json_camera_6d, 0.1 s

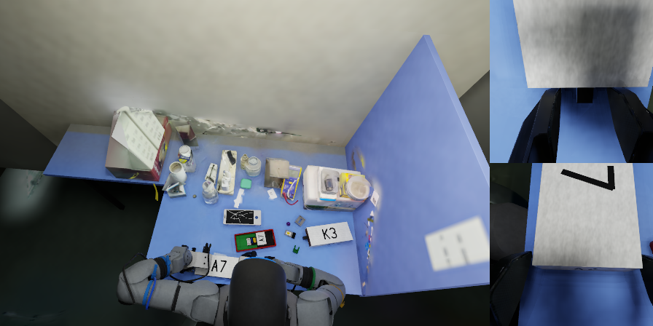R -13 398 921, -71 29 64, 10 -86 50, 81. L -194 382 933, 10 50 86, -10 86 -49, 35. Camera 1026, 2 -50 -87
{"right": {"position": [-0.013, 0.398, 0.921], "rotation": [-0.700, -0.422, -0.577, 0.103, -0.858, 0.504], "gripper": 0.081}, "left": {"position": [-0.194, 0.382, 0.933], "rotation": [0.991, 0.036, -0.133, -0.098, 0.863, -0.495], "gripper": 0.035}}

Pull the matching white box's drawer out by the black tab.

{"right": {"position": [-0.017, 0.398, 0.924], "rotation": [-0.695, -0.419, -0.584, 0.102, -0.862, 0.496], "gripper": 0.082}, "left": {"position": [-0.195, 0.383, 0.933], "rotation": [0.991, 0.032, -0.130, -0.094, 0.863, -0.497], "gripper": 0.034}}
